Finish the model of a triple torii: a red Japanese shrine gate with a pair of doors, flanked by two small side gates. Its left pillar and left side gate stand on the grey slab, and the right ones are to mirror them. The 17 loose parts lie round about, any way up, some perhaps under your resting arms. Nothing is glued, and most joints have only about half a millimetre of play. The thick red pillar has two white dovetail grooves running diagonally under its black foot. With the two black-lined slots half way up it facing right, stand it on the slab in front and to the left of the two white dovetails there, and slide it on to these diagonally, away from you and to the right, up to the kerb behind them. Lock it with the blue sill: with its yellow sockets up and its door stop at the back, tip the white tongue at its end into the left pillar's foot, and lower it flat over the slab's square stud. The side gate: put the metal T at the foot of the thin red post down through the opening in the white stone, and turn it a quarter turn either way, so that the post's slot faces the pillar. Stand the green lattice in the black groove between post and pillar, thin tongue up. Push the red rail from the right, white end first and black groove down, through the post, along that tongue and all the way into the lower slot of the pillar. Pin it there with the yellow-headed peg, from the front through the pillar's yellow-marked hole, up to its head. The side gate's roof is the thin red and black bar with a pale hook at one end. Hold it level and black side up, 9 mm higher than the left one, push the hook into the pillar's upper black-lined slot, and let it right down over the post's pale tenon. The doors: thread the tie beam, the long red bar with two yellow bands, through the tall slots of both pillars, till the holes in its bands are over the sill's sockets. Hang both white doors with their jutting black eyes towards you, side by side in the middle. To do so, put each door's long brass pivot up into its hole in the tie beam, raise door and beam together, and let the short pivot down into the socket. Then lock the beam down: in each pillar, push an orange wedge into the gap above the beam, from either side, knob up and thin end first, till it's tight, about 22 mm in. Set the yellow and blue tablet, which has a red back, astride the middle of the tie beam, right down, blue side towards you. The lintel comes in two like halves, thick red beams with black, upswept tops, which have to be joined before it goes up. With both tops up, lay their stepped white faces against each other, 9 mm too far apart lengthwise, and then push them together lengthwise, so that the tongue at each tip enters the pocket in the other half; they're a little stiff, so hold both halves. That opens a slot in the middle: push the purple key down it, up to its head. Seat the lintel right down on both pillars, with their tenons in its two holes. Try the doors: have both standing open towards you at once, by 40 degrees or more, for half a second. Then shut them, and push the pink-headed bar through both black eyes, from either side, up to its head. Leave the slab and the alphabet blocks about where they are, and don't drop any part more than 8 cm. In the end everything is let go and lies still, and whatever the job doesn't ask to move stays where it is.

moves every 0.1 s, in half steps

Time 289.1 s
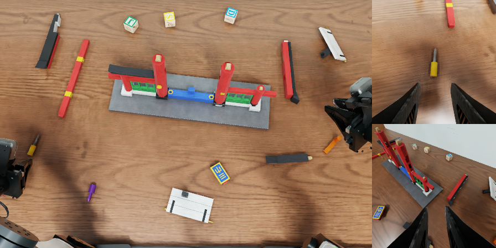C571 R577669318445550567578500563025 L401714300516572568597500477044

hold
hold
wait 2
L502512510502506499500
L502522521502510499500
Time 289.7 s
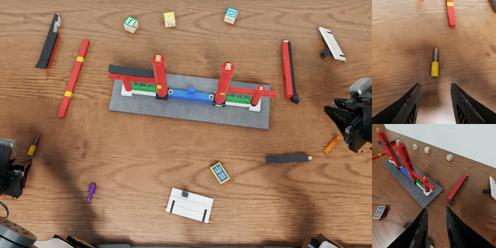C571 R577669318445550567578501563025 L400715300516572567597500477044

L506518519501510497500
L506510524502508499500
L500504530503508503500
L501506532503506503500
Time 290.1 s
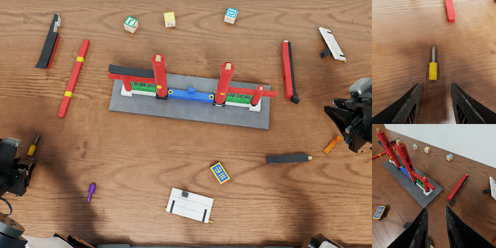C571 R577669318445550567578501563025 L401719302519572566596500473044

L500504526
L499500522
L502504521
L504506520
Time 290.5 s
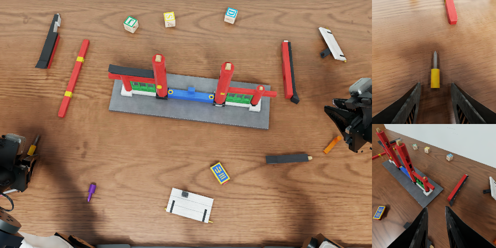C571 R577669318445550567578501563025 L401720305519571567596502472044

L505508517
L506508515
L507506510
L507504506
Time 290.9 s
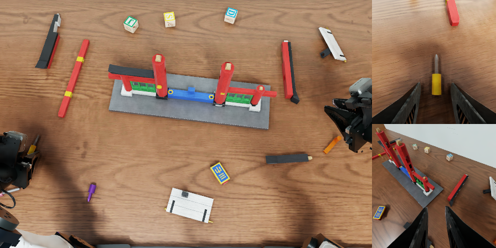C571 R577669318445550567578501563025 L401721307519571568596502472044

L506502504
L506502504
L506502504
L506502504
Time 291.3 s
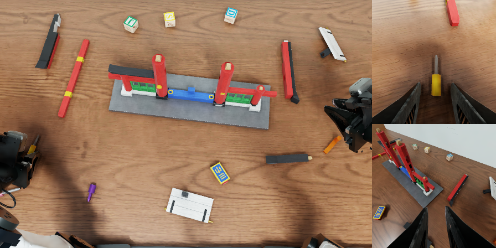C571 R577669318445550567578501563025 L402721307519571567596501472044

L503502503
hold
hold
hold
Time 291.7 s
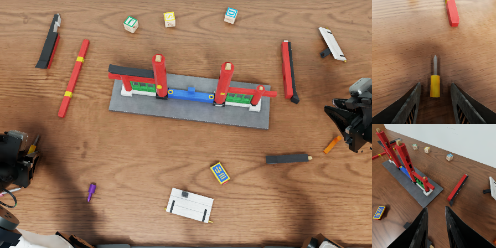C571 R577669318445550567578501563025 L402722307519572567596500472044

L500500500500500500466
L500500500500500500466
L500500500500500500485
hold
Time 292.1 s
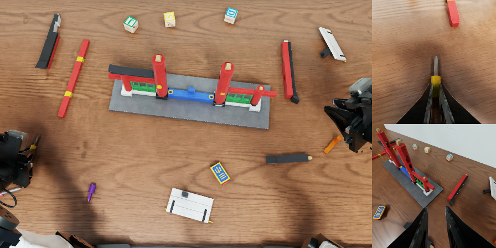C571 R577669318445550567578501563025 L402722307519572567596500472012

hold
hold
L500500500500500500489
L500500500500500500489
L500500500500500500490
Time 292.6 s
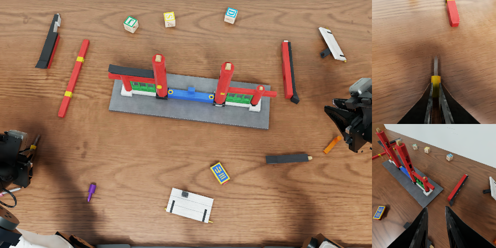C571 R577669318445550567578501563025 L402722307519572567596500472011

L500500500500500500490
L500500500500500500490
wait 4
L502484499
L501468497
L524444501502498504490
L537422510506498515490
L558430514509496520490
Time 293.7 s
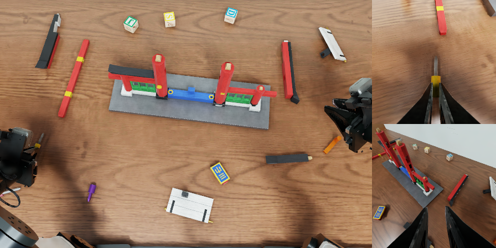C571 R577669318445550567578501563025 L408715307518572567596502471011

L570456511507494517490
L575480507504490514490
L552486504502488510490
L548484506502486510490
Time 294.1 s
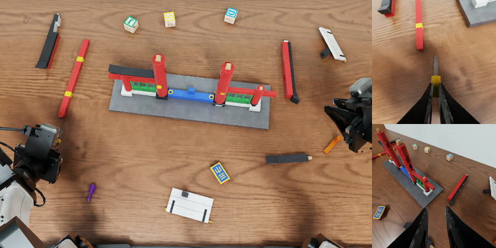C571 R577669318445550567578501563025 L422711309514571569595511470011

L551484508502486514490
L565482509504486515490
L540484507503482512490
L537486506503480512490
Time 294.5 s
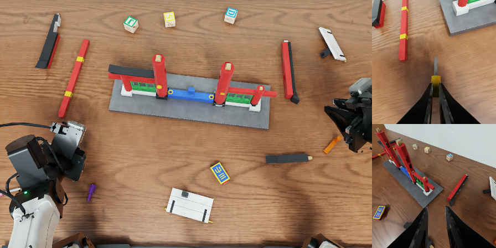C571 R577669318445550567578501563025 L435710310509572569594517469011

L543484510504480515490
L557480511508480518490
L531482511508476514490
L524482511509474516490
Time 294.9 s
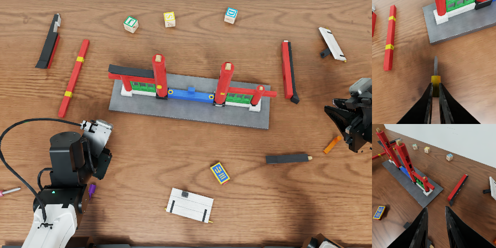C571 R577669318445550567578501563025 L448709311505572569592524469011

L533480512510474518490
L550476516510478518490
L528474519511476515490
L530462529517474514490
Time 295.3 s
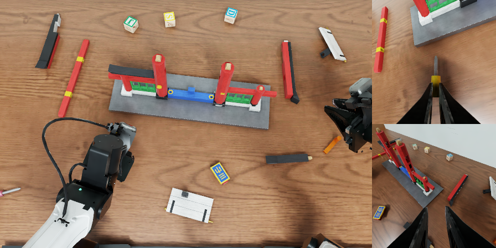C571 R577669318445550567578501563025 L458711310497573568590532470011

L543454534519476514490
L560454533517478514490
L540454533518478512490
L545452533522478510490
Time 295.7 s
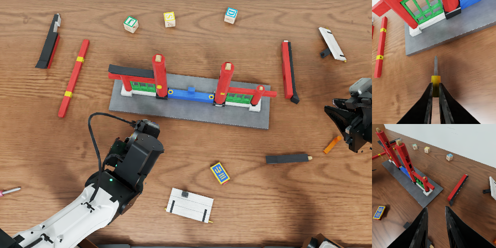C571 R577669318445550567578501563025 L469710311489571569587540473011

L554454534520480511490
L571454533520482511490
L553454532520482507490
L555454531522482506490
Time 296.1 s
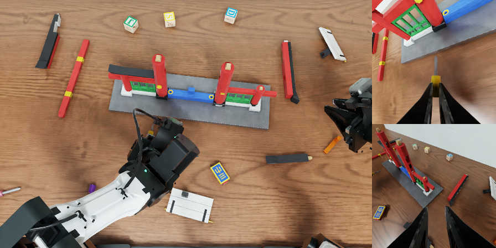C571 R577669318445550567578501563025 L480708313481569570584548476011

L561456530521484508490
L579456532522486510490
L561456530522488506490
L562456532521488504490
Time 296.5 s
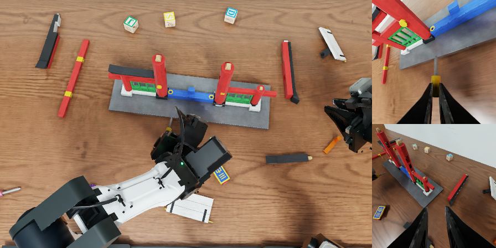C571 R577669318445550567578501563025 L491706315474565571580556478011

L567456530518488507490
L584458529519488509490
L567460526521490504490
L568460527522490501490
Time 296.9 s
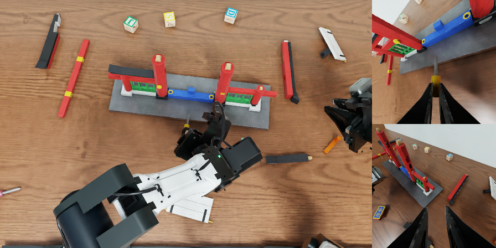C571 R577669318445550567578501563025 L502705316467562571576562481011

L570458527520490507490
L575462529521492504490
L571464528520492502490
L557464528520492502490
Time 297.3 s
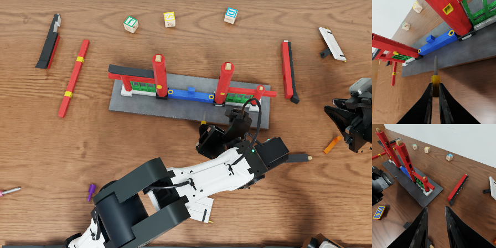C571 R577669318445550567578501563025 L513703318461558572572568484011

L552466526520494500490
L543470525517496499490
L535474526515496500490
L527476528515496500490
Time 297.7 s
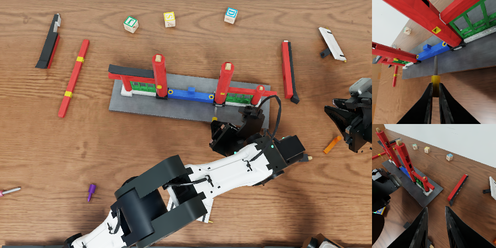C571 R577669318445550567578501563025 L519702320459555573571570487011

L524478525514498498490
L517478525513498499490
L514478529513498499490
L513480531512498502490
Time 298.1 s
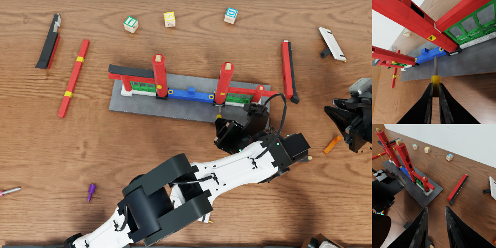C571 R577669318445550567578501563025 L522703322459555573571569488011

L510482528512498502490
L506480524510498502490
L501478522510498502490
L501476522512498502490
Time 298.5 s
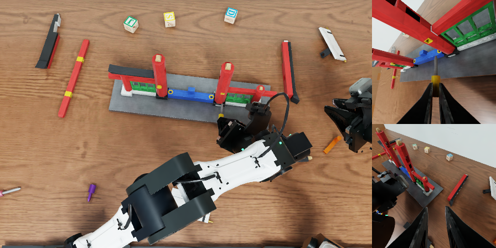C571 R577669318445550567578501563025 L523703322459554573571570488011

L501476522512498502490
L500478520510498502490
L498482516507498501490
L497488512
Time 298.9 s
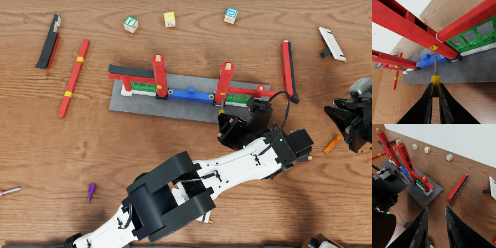C571 R577669318445550567578501563025 L523701324458551575571570491011

L498494505
hold
hold
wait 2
L502502506
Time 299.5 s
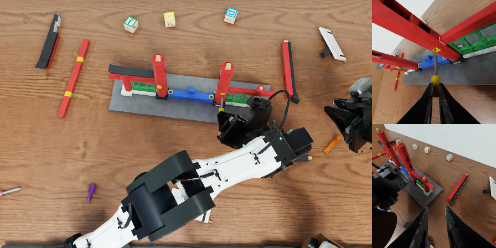C571 R577669318445550567578501563025 L523700325458551575571570492011

L503502512
L502502514
L500502515
L502502514
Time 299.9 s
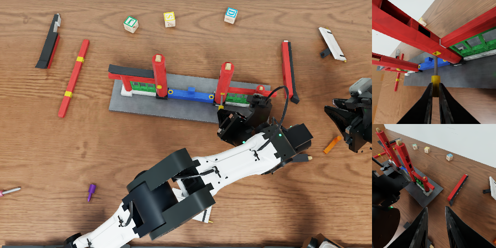C571 R577669318445550567578501563025 L523700327457551575570571492011

L504502514
L502502510
L502500506
hold
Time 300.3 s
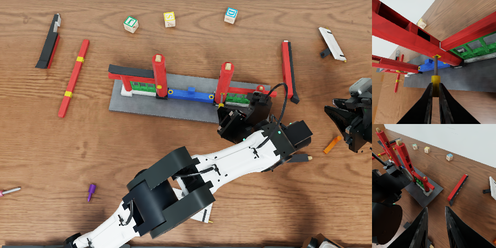C571 R577669318445550567578501563025 L523700328457551575570571492011

hold
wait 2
L502502504
L501500508
L503502512
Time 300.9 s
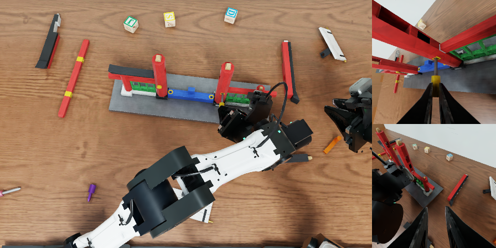C571 R577669318445550567578501563025 L523700329458551575570571492011

L503502516500502500490
L503502518
L501500517
L500500511
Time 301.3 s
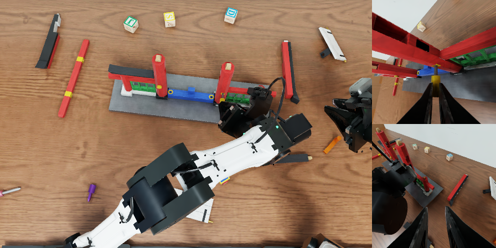C571 R577669318445550567578501563025 L524700332458550575570571492011

L503500512
L504500514
L503500512
L501500513
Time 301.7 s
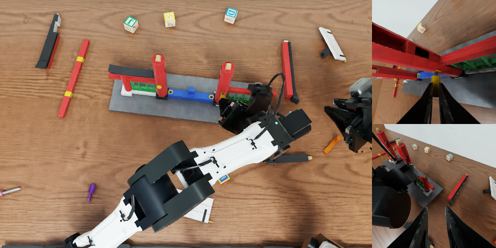C571 R577669318445550567578501563025 L524700334458550575570571492011

L502500514
L503500512
L501500506
hold
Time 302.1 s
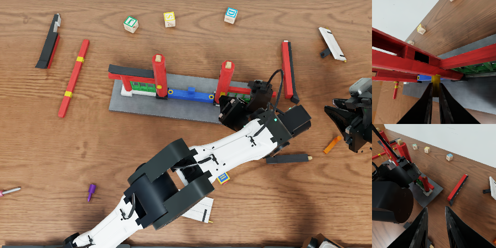C571 R577669318445550567578501563025 L524700336458550576570571491011

hold
hold
L502500499501500497516
L502500499499500498516
L500500500499500498512
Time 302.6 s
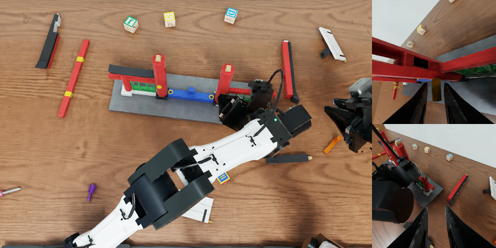C571 R577669318445550567578501563025 L524700336458550576570571491025

hold
hold
hold
hold
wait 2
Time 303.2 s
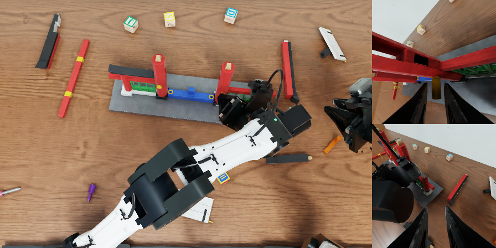C571 R577669318445550567578501563025 L524700336458551576570571491026

hold
R498498501 L508490483
R499496503 L514482468499502503500
L515462459501504497500
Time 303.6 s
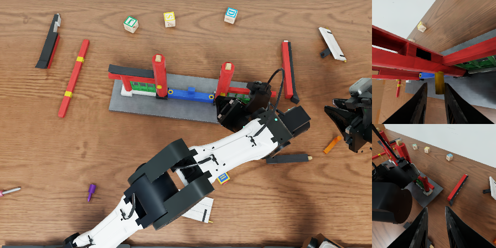C571 R577669318445550567578501563025 L523700334456551574567573489026

L519446453506504489500
L491430463506506482500
L462414473505508476500
L439412480504510474500
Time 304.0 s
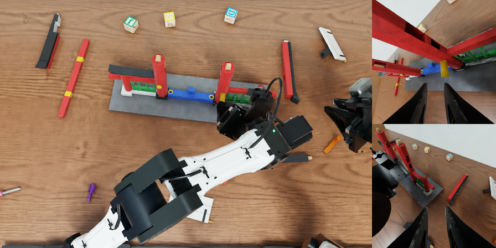C571 R577669318445550567578501563025 L522693328464553577574567489026

L426422484499514478500
L428444485495514489500
L428458483492516492500
L429464481493520490500
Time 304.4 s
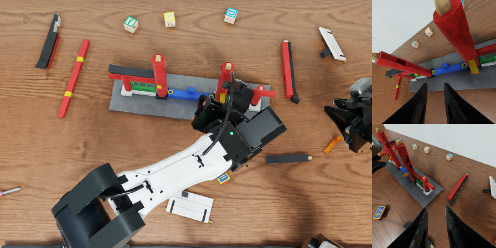C571 R577669318446550567578501562025 L510683328475555579581557486026

L421462477494520485500
R501496502 L444468481494518492500
L448472481493518490500
L444482481493520488500
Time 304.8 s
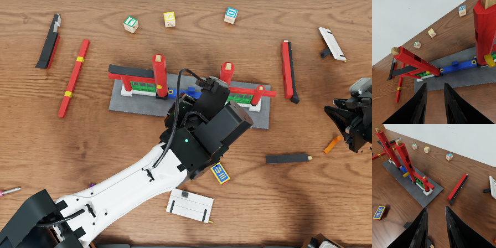C571 R577669318446550567578501562025 L499677326485558580584550480026

L425480478494522485500
L451478482495518489500
L455482480494522487500
L449490478494524485500
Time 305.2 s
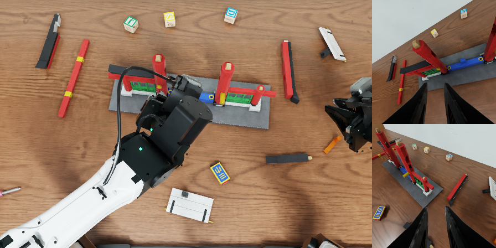C571 R577669318446550567578501562025 L488673325494559581587543475026

L431488475493524483500
L460484478496522486500
L465490480496526485500
L456498478495528483500
